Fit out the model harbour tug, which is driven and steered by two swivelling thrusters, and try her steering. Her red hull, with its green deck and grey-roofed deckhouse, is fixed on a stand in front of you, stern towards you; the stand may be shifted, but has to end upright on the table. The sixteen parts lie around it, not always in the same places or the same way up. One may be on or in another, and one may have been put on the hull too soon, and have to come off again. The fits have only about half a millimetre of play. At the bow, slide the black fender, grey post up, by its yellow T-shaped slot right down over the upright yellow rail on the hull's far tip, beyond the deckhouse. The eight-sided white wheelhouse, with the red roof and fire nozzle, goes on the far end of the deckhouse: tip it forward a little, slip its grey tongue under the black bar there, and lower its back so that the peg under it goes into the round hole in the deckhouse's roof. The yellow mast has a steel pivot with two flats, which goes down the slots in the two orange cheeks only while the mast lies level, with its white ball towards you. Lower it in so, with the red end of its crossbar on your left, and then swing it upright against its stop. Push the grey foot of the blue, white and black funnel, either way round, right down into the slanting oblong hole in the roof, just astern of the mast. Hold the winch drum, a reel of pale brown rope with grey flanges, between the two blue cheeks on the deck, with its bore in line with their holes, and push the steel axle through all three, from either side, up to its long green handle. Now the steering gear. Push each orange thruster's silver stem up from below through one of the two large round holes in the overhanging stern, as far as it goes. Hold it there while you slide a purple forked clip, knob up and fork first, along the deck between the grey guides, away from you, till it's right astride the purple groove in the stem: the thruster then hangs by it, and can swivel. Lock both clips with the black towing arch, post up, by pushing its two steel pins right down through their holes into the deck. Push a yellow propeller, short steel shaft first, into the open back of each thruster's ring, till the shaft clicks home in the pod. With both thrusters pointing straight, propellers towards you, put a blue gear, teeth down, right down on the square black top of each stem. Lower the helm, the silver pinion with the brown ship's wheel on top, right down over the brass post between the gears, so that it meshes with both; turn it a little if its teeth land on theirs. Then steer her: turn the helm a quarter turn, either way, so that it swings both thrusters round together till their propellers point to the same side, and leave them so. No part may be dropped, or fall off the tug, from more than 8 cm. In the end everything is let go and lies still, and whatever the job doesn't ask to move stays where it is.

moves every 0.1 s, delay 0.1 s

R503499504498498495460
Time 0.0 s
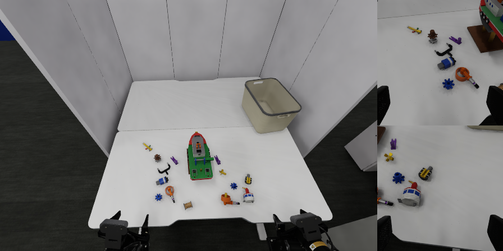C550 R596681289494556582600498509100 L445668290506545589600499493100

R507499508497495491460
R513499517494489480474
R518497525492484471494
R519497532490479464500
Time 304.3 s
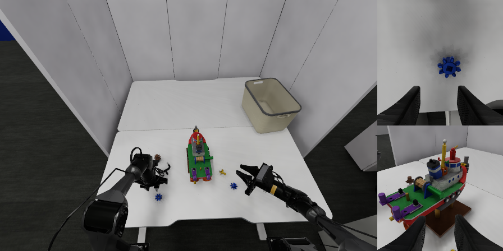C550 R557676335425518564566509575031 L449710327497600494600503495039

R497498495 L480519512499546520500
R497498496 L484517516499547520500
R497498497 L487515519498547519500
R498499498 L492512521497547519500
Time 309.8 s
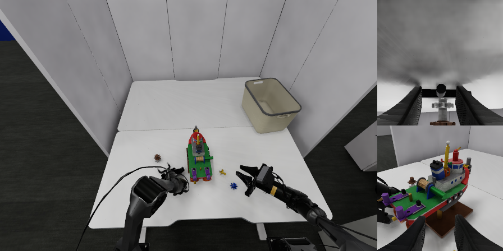C550 R556676334424517563565508576031 L469733357465575556419505442035

L500496501501500500465
L501495501501501500479
L501494500501501500492
L501495500500501500492
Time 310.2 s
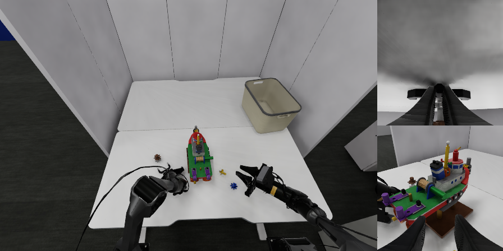C550 R556676334424517563565508576031 L469733357465575556419505442009

L501495500500501500492
L501495500
L502495500
L502495500
L502495500
L501496500
L500496500
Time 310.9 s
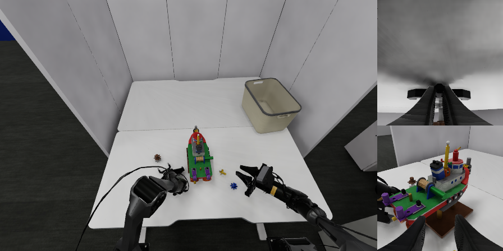C550 R556676334424517563565508576031 L469733357465575556418505443009

L499497500
L498498500
L498499500
L498499500
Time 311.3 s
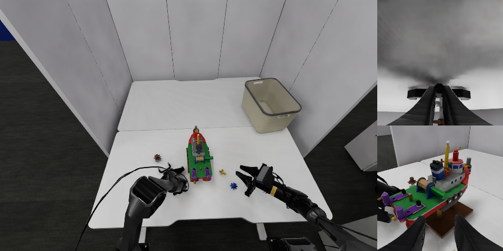C550 R556676334424517563565508576031 L469732358466575556418506443009

hold
L498499500
hold
hold
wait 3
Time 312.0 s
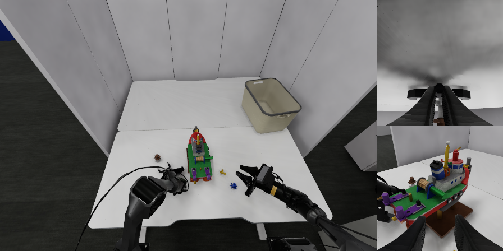C550 R556676334424517563565508576031 L469732358465575556418505442009

L500494500
L500489500
L499476497501499499492
L498466495502498498492
L493454486506493493492
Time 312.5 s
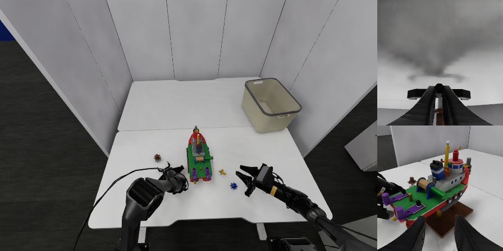C550 R556676334424517563565508576031 L469727357465575557419507442009

L489447478509489488492
L488447471513485482492
L490449468516482477492
L506456477518480472492
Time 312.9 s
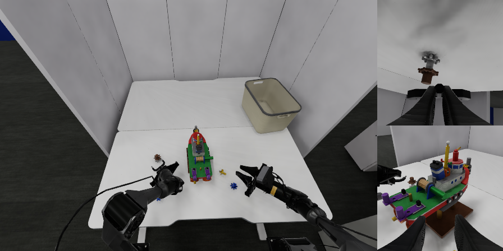C550 R556676334424517563565508576031 L465709351468572561429524434009

L521460487520479469492
L538464496520479466492
L549464501520478463492
L555463500518478461492
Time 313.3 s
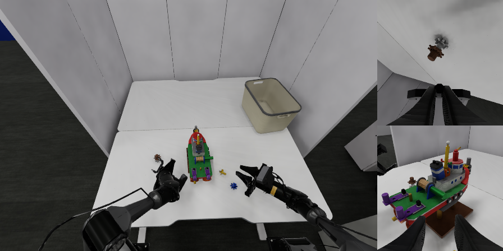C550 R556676334424517563565508576031 L470694348475568569459557429009

L556464497516478459492
L555465492514479458492
L554466489512479458492
L549470487510478458492
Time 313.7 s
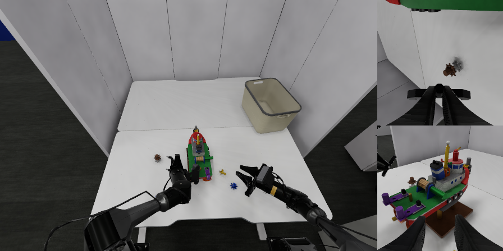C550 R556676334424517563565508576031 L486681347485563576505577437009

L545474487508477458492
L538483490506475459492
L533490494504474460492
L530496497503474461492
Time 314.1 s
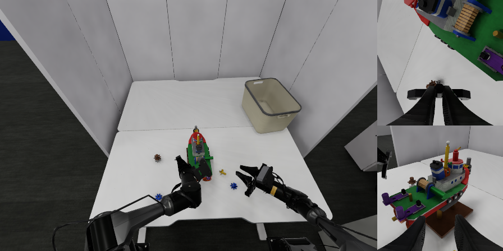C550 R556676334424517563565508576031 L495672343491561579548572450009

L529498498502473461492
L529498497502473461492
L529498497501473461492
L529498496501472461492
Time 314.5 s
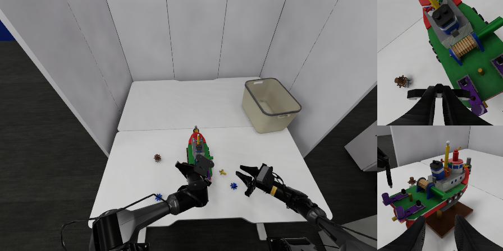C550 R556676334424517563565508576031 L500671342492562578588540476009

L529499496500472462492
L527503497500476467492
L524507498500481473492
L518514499500489483492
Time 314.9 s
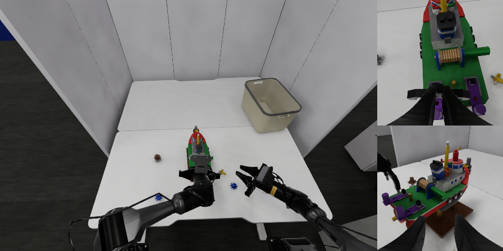C550 R556676334424517563565508576031 L505673339492565576600505506009

L515518500501495489492
L513517501501499494492
L511516501501501497492
L511509502501502498492
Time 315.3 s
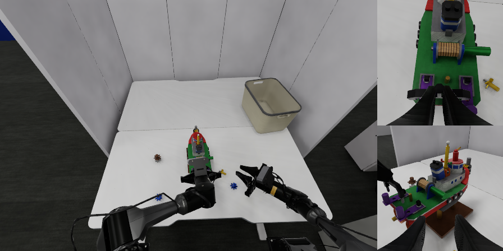C550 R556676334424517563565508576031 L505678338492566575598494517009

L510504502502503499492
L510502502502503499492
L510502502502503499492
L510502502501503499492
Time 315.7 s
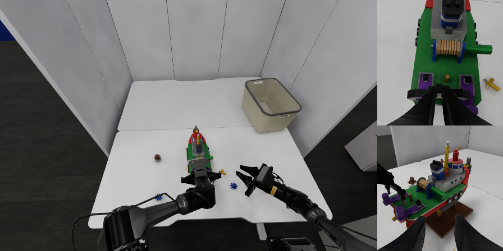C550 R556676334424517563565508576031 L506679338491566575598493517009

L510502502501503499492
L508501501501503499492
L506499501
L503499501
